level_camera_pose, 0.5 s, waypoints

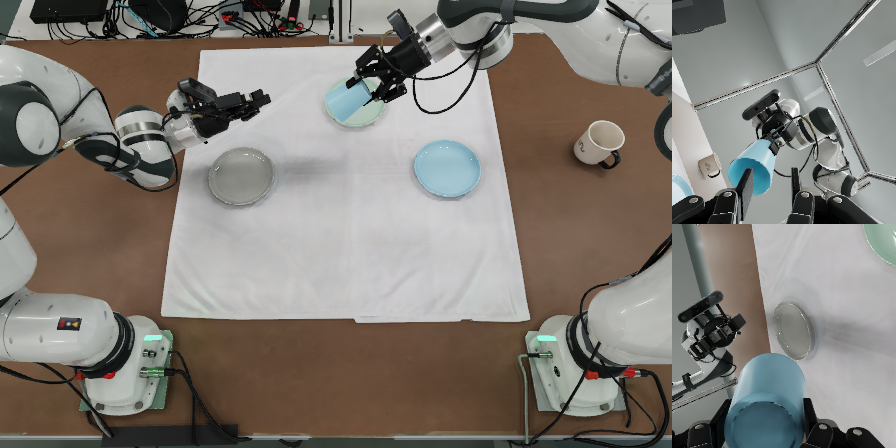R 34 747 631, -81 53 -24, 57 82 -10, 62. L -189 758 631, 93 -32 18, -23 -89 -40, 36. Camera 1018, -2 93 38, 100 2 0
R508687408419553476557582490062 L453689408593468518477411460036

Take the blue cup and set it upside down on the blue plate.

R548706399465593488593536511021 L452690407592466517475412459036
